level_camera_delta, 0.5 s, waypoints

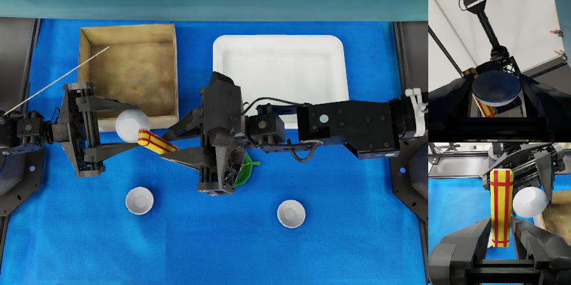R -67 546 154, -91 42 0, 2 3 100, 21. L -130 586 201, 100 0 9, -9 -40 91, 53. Camera 798, 0 96 28, 100 0 0

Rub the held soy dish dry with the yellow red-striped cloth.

R527538463494494472479 L501501500587500509460
